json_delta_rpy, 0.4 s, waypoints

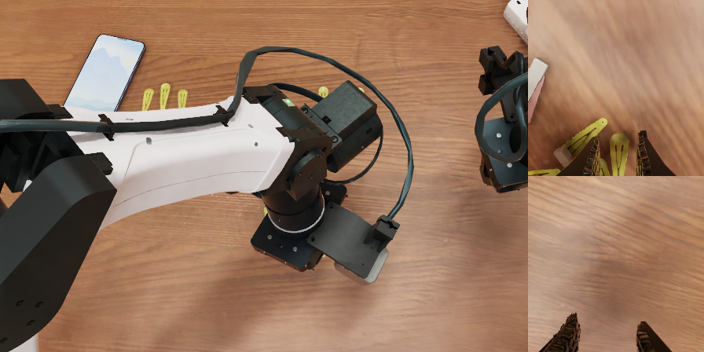R 303 -232 97, 15 4 -99, 28 -96 0, 35. L 228 -22 21, -7 -15 -99, -90 44 0, 21. Camera -6 -24 699, 44 8 -90, 7 -100 -6

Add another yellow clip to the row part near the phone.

{"right": {"position": {"x": 0.8, "y": -0.3, "z": -0.4}, "rotation": {"roll": 0.0, "pitch": -0.2, "yaw": -0.6}, "grip": 0.38}, "left": {"position": {"x": -4.4, "y": 5.7, "z": -10.0}, "rotation": {"roll": 1.1, "pitch": 1.3, "yaw": -0.1}, "grip": 0.21}}
